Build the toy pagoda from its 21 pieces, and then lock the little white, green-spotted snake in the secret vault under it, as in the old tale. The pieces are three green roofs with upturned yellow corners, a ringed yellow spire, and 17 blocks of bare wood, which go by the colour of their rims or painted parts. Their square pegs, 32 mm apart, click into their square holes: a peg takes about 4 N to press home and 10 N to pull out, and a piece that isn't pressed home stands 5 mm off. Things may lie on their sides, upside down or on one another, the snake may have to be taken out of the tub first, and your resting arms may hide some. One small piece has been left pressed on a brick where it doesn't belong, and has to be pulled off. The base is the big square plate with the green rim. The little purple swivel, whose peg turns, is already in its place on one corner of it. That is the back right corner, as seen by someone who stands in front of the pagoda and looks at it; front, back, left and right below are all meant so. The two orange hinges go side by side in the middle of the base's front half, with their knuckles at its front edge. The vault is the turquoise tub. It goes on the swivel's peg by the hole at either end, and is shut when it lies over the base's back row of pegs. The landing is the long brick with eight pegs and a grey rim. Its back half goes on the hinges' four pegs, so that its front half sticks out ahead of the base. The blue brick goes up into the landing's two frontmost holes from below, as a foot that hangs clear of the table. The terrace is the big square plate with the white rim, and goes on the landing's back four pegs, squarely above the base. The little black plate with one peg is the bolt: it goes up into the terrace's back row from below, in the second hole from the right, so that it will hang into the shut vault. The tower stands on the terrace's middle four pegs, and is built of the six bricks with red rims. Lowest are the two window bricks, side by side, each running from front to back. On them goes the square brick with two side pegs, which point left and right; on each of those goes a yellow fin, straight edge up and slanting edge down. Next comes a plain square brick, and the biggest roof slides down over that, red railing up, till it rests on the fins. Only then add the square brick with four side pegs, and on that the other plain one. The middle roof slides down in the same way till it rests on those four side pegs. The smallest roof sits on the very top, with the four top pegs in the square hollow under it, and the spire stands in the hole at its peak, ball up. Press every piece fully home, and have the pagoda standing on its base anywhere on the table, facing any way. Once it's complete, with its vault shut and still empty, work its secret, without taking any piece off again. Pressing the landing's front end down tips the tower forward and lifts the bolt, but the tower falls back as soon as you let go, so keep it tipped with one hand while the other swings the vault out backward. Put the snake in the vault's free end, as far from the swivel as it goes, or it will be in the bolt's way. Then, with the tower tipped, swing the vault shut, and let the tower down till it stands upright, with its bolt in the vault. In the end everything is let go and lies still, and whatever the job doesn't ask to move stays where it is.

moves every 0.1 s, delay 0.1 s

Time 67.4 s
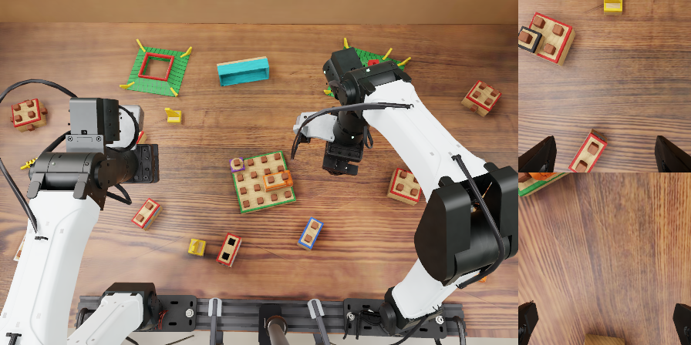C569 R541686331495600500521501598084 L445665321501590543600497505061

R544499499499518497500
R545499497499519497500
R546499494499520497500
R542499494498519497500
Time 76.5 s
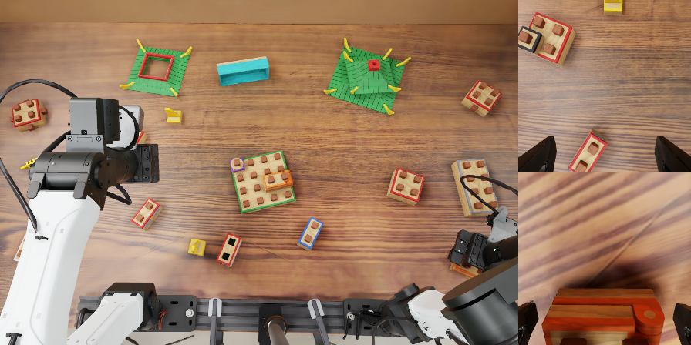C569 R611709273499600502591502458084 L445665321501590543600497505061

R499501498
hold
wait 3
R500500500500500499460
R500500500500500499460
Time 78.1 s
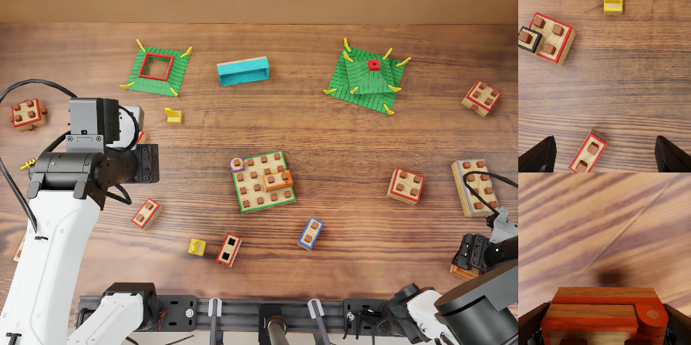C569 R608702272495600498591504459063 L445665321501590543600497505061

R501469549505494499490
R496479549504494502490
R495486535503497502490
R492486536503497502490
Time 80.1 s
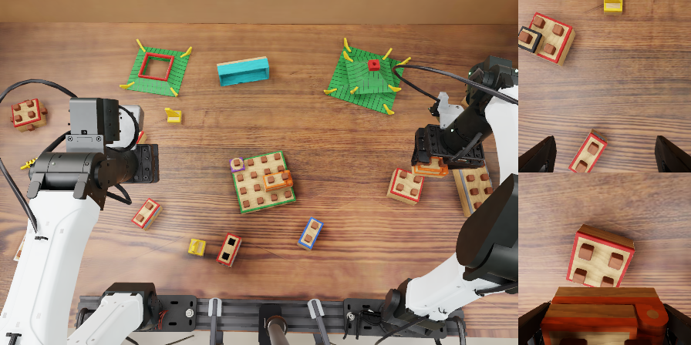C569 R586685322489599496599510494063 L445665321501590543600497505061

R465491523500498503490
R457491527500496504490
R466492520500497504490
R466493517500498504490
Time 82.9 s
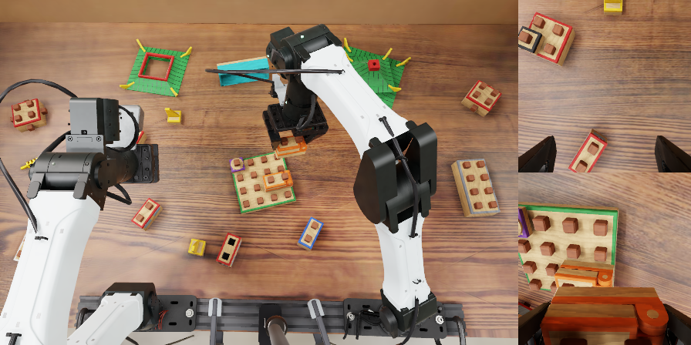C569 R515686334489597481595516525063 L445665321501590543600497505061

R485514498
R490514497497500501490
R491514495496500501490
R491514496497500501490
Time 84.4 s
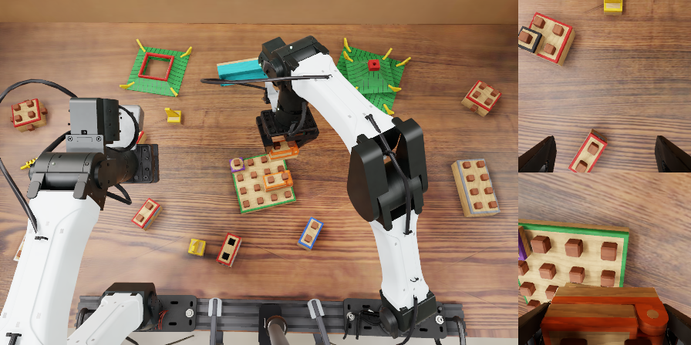C569 R512693335488597481595517525063 L445665321501590543600497505061

R492502496
R493501497
R493501497
R494501497
R494500497
R494500497
R494501497
R493501498
R494500497
R494500497
R494500497
R494500497
R494501497
R494501497
R494500497
R494501497
R494501497
R493506495
R492511493499501502490
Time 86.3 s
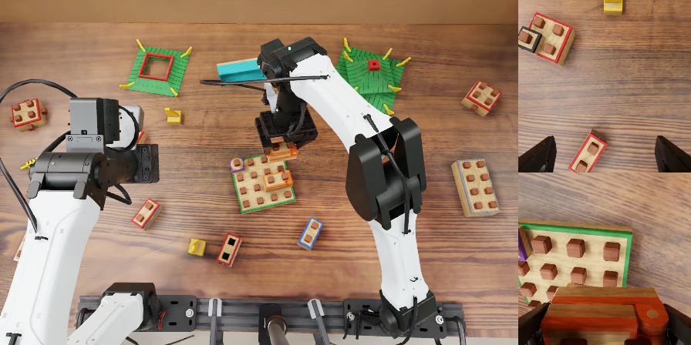C569 R512694335488597480595517525063 L445665321501590543600497505061

R493511492
R494507491499502501490
R493503494
R493501493
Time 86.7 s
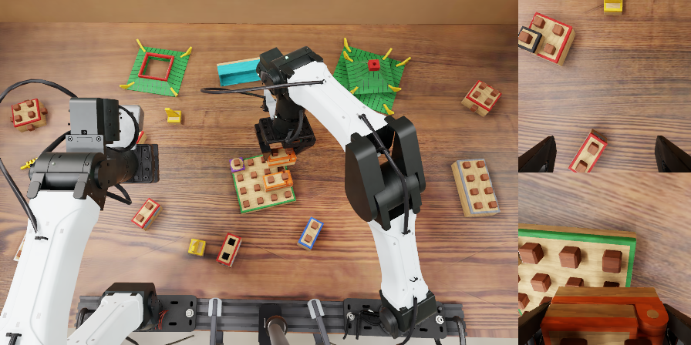C569 R511699333488597479596517524063 L445665321501590543600497505061

R493498495501502503490
R493498495501501503490
R493497495501501503490
R492494496501500503490
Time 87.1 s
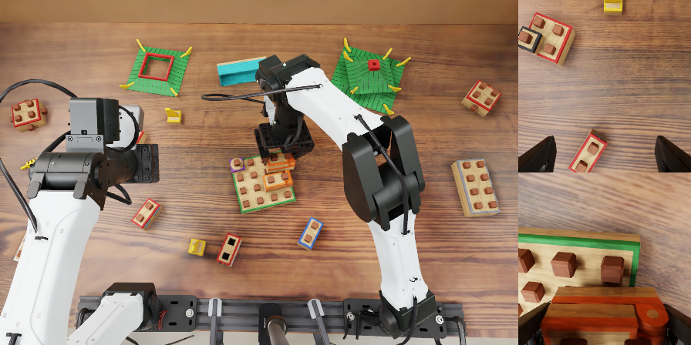C569 R511703332488597479596517522063 L445665321501590543600497505061

R492494496
R493494496
R492494496
R492494496
R492494496
R492494496
R492494496
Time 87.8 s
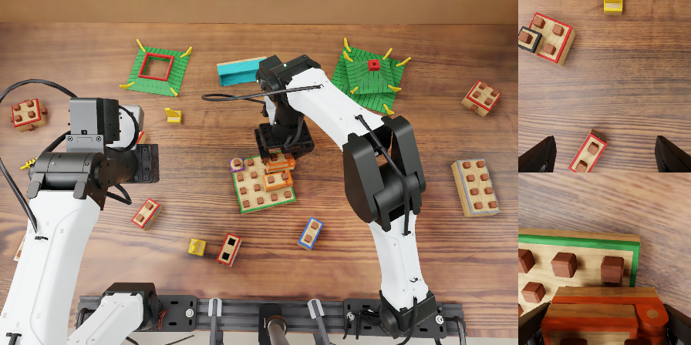C569 R511703332488597479596517522063 L445665321501590543600497505061

R494494496
R495494497
R498495499
R499495500
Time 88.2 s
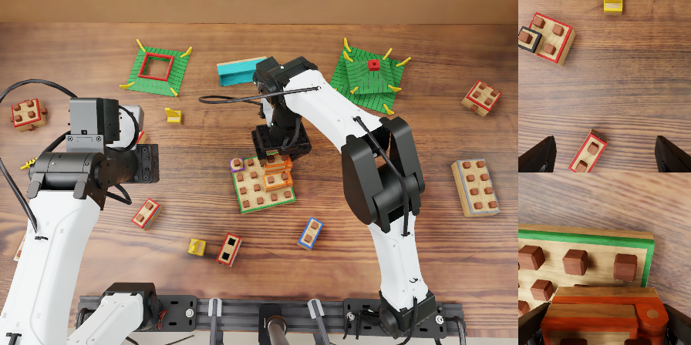C569 R509702331486597479596518523063 L445665321501590543600497505061

R500495501
R500495501
R499495501
R499495501
R500495501
R501495502
R501495502
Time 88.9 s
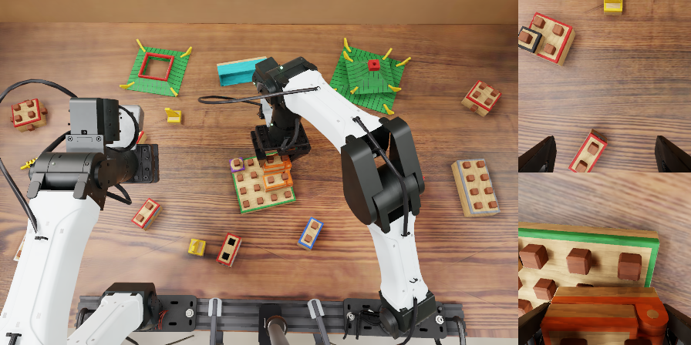C569 R508702331486597478596519523063 L445665321501590543600497505061

R501495502
R501495502
R501495502
R501495502
R501495502
R501495502
R501495502
R501496502
R501497502
R501499501
hold
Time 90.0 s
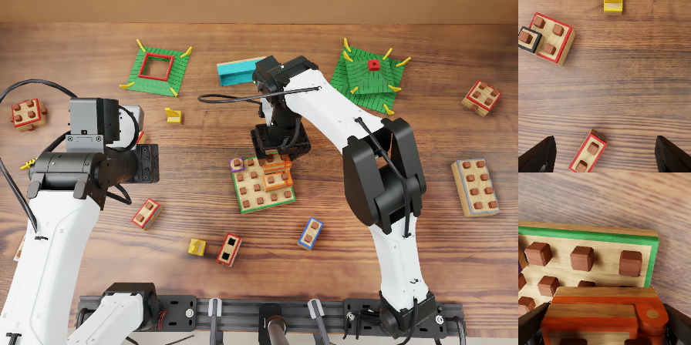C569 R508701331485597479595519523063 L445665321501590543600497505061

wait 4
R501501501
R501502501
R501503502
R501505502
R501505502
R501504501
R502504500
R502504500
R501504500
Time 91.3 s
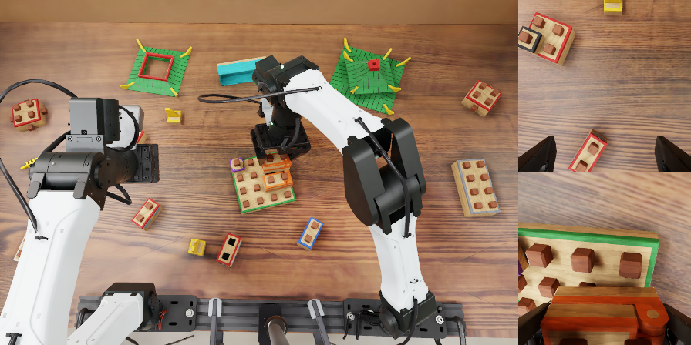C569 R508701331485597479595519523063 L445665321501590543600497505061

R501503501
R501503501
R501504501
R501504501
R501503501
R501503501
R501503501
R501503501
R501503501
R501503501
R501503501
R501503501
R501503500
R501503500
R501503500
R501503499
R501503499
R501503499
R501503499
R501503499
R501503500
R501503500
R501503501500501500490
R501503501
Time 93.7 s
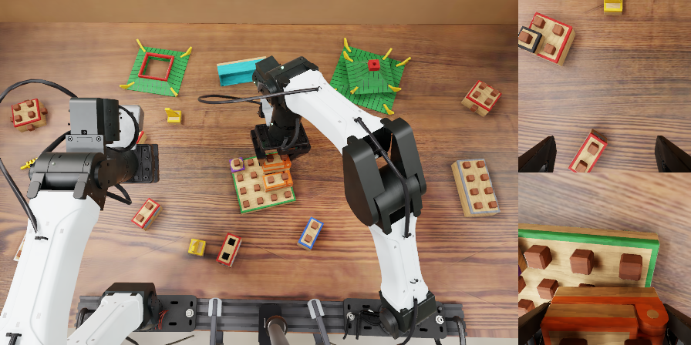C569 R508702331485597480595520523063 L445665321501590543600497505061

R502503500
hold
R502501500
R502501500
R501501500
hold
hold
hold
R502501500
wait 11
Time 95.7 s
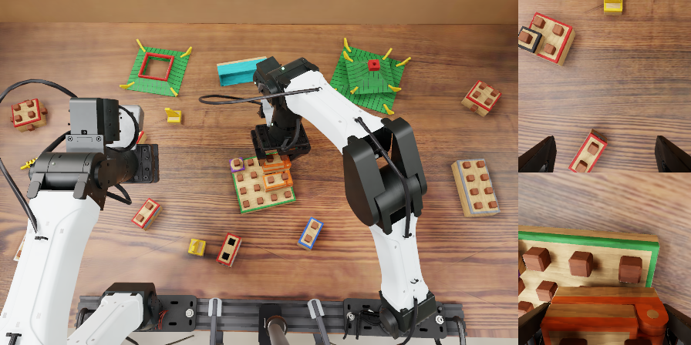C569 R508702331484597480595520522063 L445665321501590543600497505061

R500501497
R498501495
R498501494
R497501494
R496501494
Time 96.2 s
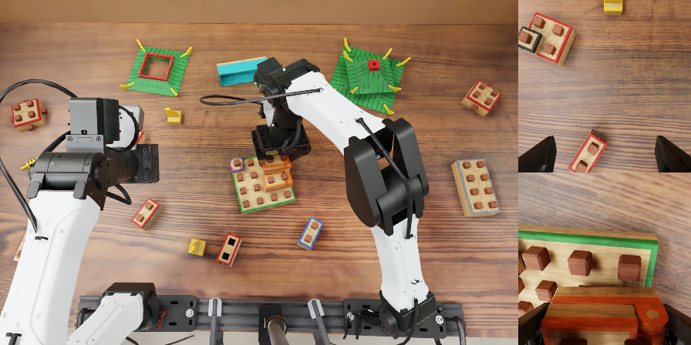C569 R508702331484597481596520522063 L445665321501590543600497505061

R496501494
R496501495
R497501495
R497501496
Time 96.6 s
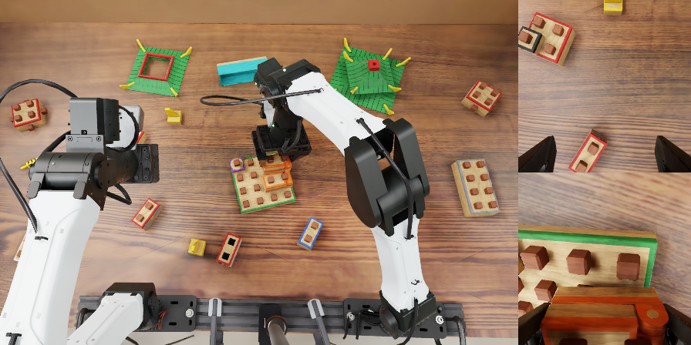C569 R509702331484597481596520521063 L445665321501590543600497505061

R497501496
R497501496
R497501496
R497501496
R497501496
R497501496
R497501496
R497501497
R497501497
R497501497
R495500495499499501490
R493498493498498502490
R493498492498498502490
R492498493499498502490
R492498493499498502490
R492498494499499502490
R493498495499499503490
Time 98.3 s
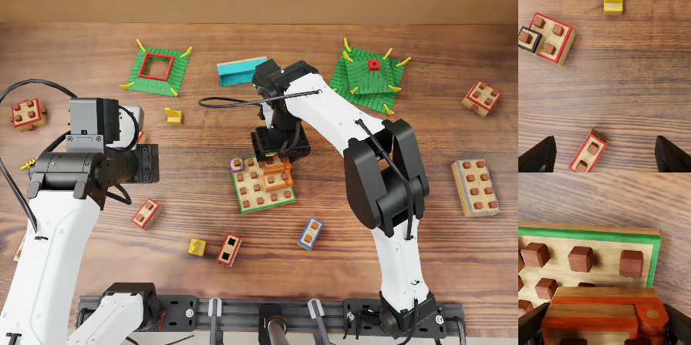C569 R508703330485597480596519522063 L445665321501590543600497505061

R494496499499500503490
R495496499
R494496499500500503490
R494496500500500503490
R494496499499500503490
R495496499
R494496500500500503490
R494496500500500503490
R494496499500500503490
R494496499499500503490
R495496499
R494496499500500503490
R494496500500500503490
R494496499499500503490
R495496499
R494496500500500503490
R494496500500500503490
R494496500500500503490
R494496499499500503490
R494496499499500503490
R494496500500500503490
R494496500500500503490
R494496500500500503490
R497499499503501500490
R499502500506502498490
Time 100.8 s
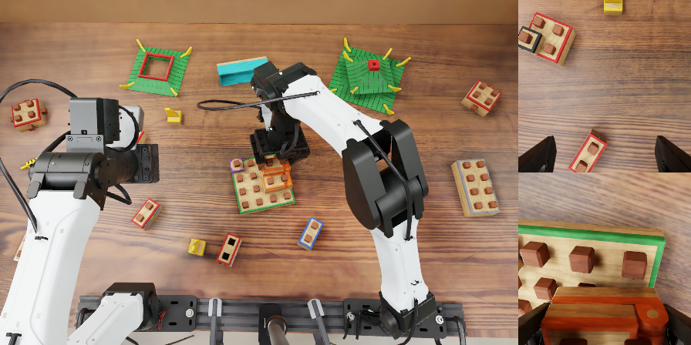C569 R508703329486597480596519522063 L445665321501590543600497505061

R499502498508502496490
R499503498508501494490
R500503498508500493490
R500504498508501493490
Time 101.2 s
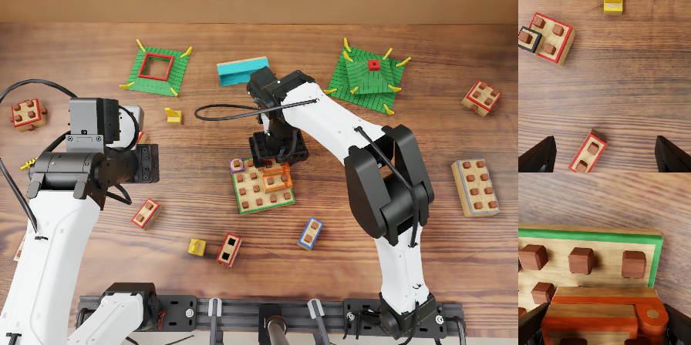C569 R508703329489599488597513522063 L445665321501590543600497505061

R501504498508501494490
R501504497507500494490
R502504497505500494490
R502505496503500495490
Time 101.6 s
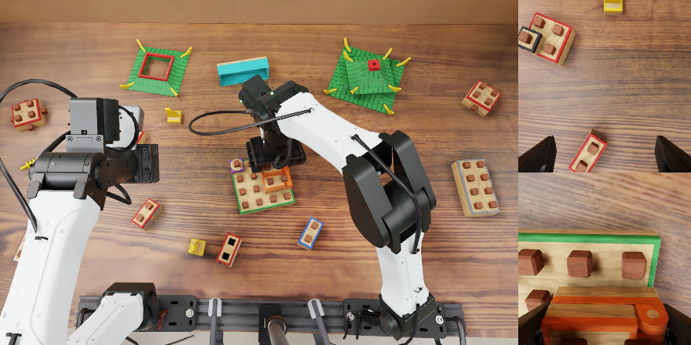C569 R508704329495600497597505523063 L445665321501590543600497505061

R503507496500500496490
R503509495498500497490
R505515492496500496490
R508520490495500495490
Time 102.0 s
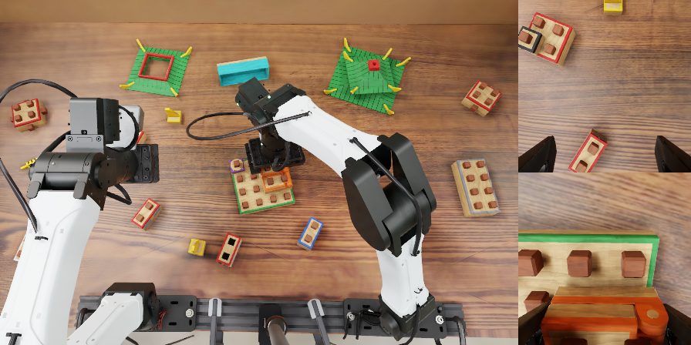C569 R508704329497600500597503523063 L445665321501590543600497505061

R508520489495500495490
R509523488494500494490
R510525487493500493490
R511526486492500493490
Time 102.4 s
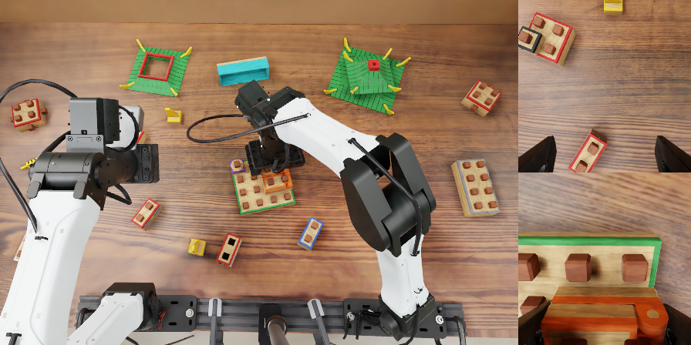C569 R508705329498600500597502523063 L445665321501590543600497505061

R510527486492500493490
R512529485491500493490
R513531484490500492490
R514534482489500492490
R514536481489500491490
R515537481488500491490
R515537481489500491490
R515537481489500491490
R514537482489500491490
R514536482489500491490
R514536482489500491490
R514537481489500491490
R515537481489500491490
R514536482489500491490
R511527487492500493490
R507518491494500496490
R504511495497500497490
R501502499499500499490
R501503499499500499518
R501503499499500499518
R501503499499500499515
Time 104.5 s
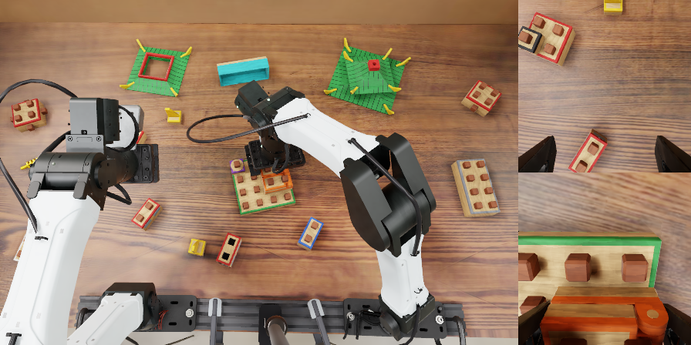C569 R508706329498600500597502523072 L445665321501590543600497505061

hold
hold
hold
R498495502501500501500 L501503514503500502464
R497488503 L502507528505500504464
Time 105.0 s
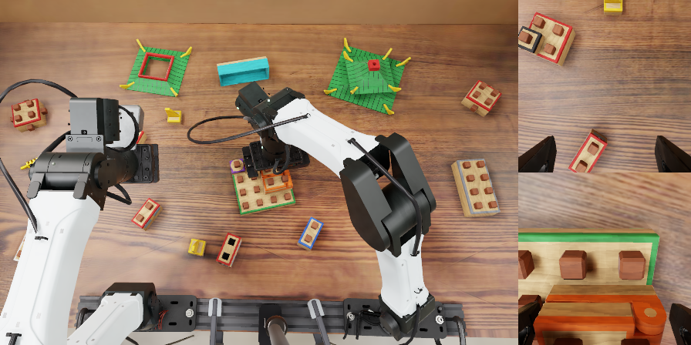C569 R509706328499600499597501523079 L445664321501590544600497505052

R496479504 L503513536506499505484
R494471507503500503500 L505518536504499506500
R491465511505500504500 L506520534504498506500
R492470509505500504500 L503518521502497505500
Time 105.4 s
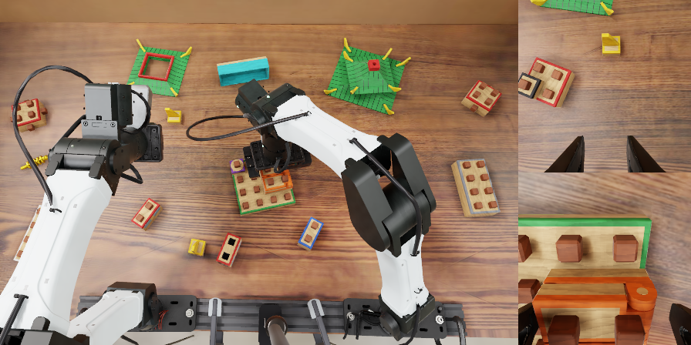C569 R510703327502600496597499523079 L447666335498584554600500504026

R499467514505503505500 L504519520502497505500
R507463516505506504500 L507519526505496505500
R512457521505508505500 L510523532506496505500
R511461522506508506500 L507523519502496504500
